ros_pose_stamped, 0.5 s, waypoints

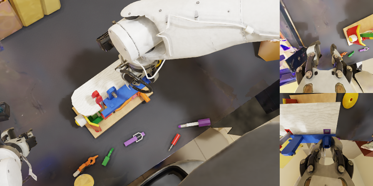R 414 -101 230, -4 2 -100, 7 -100 -2, 26. L 476 247 177, 47 -18 -87, -34 -94 1, 30. Camera 208 46 1001, 22 -15 -96, -56 -83 0
right_pose: {position: {x: 0.4136, y: -0.1007, z: 0.2304}, orientation: {x: -0.999, y: -0.037, z: 0.020, w: 0.009}}
right_gripper: {position: 0.0256}
left_pose: {position: {x: 0.4758, y: 0.2472, z: 0.1771}, orientation: {x: 0.951, y: -0.168, z: 0.255, w: 0.048}}
left_gripper: {position: 0.0304}

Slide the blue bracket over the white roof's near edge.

right_pose: {position: {x: 0.4195, y: -0.1011, z: 0.2268}, orientation: {x: -0.999, y: -0.037, z: 0.022, w: 0.008}}
right_gripper: {position: 0.0000}
left_pose: {position: {x: 0.4758, y: 0.2473, z: 0.1770}, orientation: {x: 0.951, y: -0.168, z: 0.255, w: 0.048}}
left_gripper: {position: 0.0314}
